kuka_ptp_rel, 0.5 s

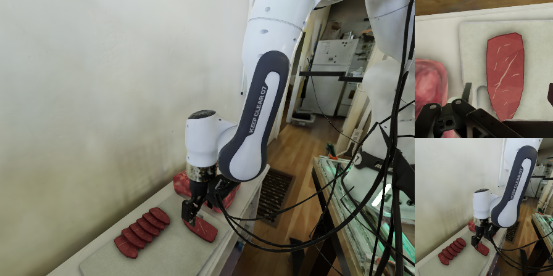R joints 23 38 -1 -129 2 167 39, 476 199 67, 0 1 -100, 30 95 1, 88. Camera 322 562 523, 33 -85 -41, -93 -36 1

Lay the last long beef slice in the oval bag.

PTP_REL {A1 -0.13, A2 3.39, A3 0.11, A4 1.77, A5 0.66, A6 1.60, A7 -0.20}
